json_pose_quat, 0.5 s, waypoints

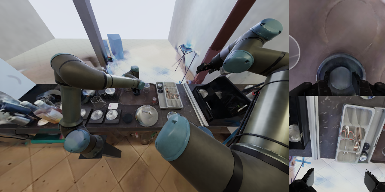R 377 -443 422, 47 0 -88, -2 100 -1, 88. L 561 61 36, 0 0 -100, -64 76 0, 42. Camera -115 -1 755, 64 -3 -77, -3 -100 2
{"right": {"position": [0.377, -0.443, 0.422], "rotation": [0.241, -0.012, 0.970, -0.003], "gripper": 0.088}, "left": {"position": [0.561, 0.061, 0.036], "rotation": [0.001, -0.343, 0.939, 0.000], "gripper": 0.042}}

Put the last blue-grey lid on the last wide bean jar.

{"left": {"position": [0.563, 0.076, 0.215], "rotation": [0.000, -0.310, 0.951, 0.001], "gripper": 0.002}}
